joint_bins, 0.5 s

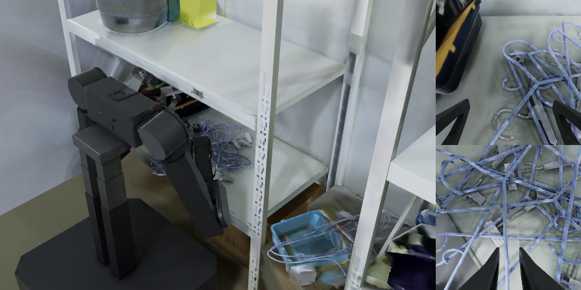R joints -14 19 45 -115 -26 1 73, 320 2 89, 34 49 -80, 80 -59 -2, 23. L joints 2 -6 2 108 6 0 -58, 440 240 88, 78 0 -63, 0 -100 -1, 99. Camera -833 -1286 1410, 57 57 -59, 71 -70 0

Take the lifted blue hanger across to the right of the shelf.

127 133 138 131 129 124 117 60 128 128 128 128 128 128 128 252
